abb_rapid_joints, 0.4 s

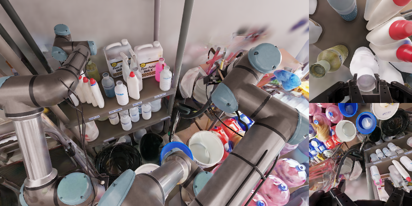R joints 45 -127 110 -94 -70 -42, 371 -318 526, 48 1 -87, -2 100 0, 88. L joints 94 -50 66 -113 -80 -55, 767 500 233, 10 18 -98, -87 50 0, 42. Camera -114 -35 1079, 57 -2 -82, -1 -100 2
T_ROB_R: MoveAbsJ [45.3,-127.2,110.2,-94.0,-69.8,-41.9], vmax, fine, tool0;
T_ROB_R: g_MoveTo 87.6;
T_ROB_L: MoveAbsJ [93.9,-49.7,65.8,-112.9,-79.9,-55.4], vmax, fine, tool0;
T_ROB_L: g_MoveTo 41.6;

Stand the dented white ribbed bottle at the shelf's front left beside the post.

T_ROB_L: MoveAbsJ [94.2,-52.9,56.4,-101.5,-80.8,-48.2], vmax, fine, tool0;
T_ROB_L: g_MoveTo 2.1;
